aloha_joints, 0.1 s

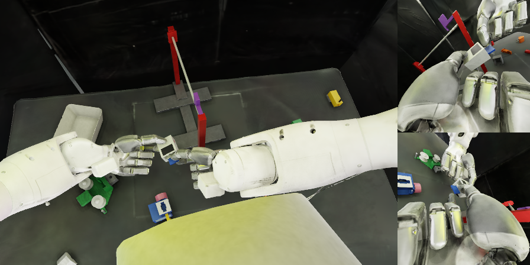R joints 111 -31 -38 116 70 -41 6, 388 50 181, 27 92 -28, 10 26 96, 20, tips -48 -81 197, -44 -109 196, -27 -77 97, -7 -79 92, 11 -86 81. L joints 100 -40 -50 79 54 33 -29, 432 73 179, -12 -95 27, -16 -25 -95, 26, tips -47 76 195, -48 112 195, -27 78 98, -5 80 94, 13 86 84. Camera 171 32 800, 41 -7 -91, -17 -99 0
[1.751, -0.690, -0.871, 1.385, 0.949, 0.569, -0.508, 0.26, -0.047, 0.076, 0.195, -0.048, 0.112, 0.195, -0.027, 0.078, 0.098, -0.005, 0.080, 0.094, 0.013, 0.086, 0.084, 1.934, -0.534, -0.657, 2.022, 1.227, -0.708, 0.105, 0.21, -0.048, -0.081, 0.197, -0.044, -0.109, 0.196, -0.027, -0.077, 0.097, -0.007, -0.079, 0.092, 0.011, -0.086, 0.081]

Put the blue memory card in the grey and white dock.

[1.751, -0.690, -0.871, 1.385, 0.949, 0.569, -0.508, 0.00, -0.047, 0.076, 0.195, -0.048, 0.112, 0.195, -0.027, 0.078, 0.098, -0.005, 0.079, 0.094, 0.013, 0.086, 0.084, 1.926, -0.519, -0.650, 2.010, 1.234, -0.711, 0.108, 0.21, -0.048, -0.081, 0.197, -0.044, -0.109, 0.196, -0.027, -0.077, 0.097, -0.007, -0.079, 0.092, 0.011, -0.086, 0.081]
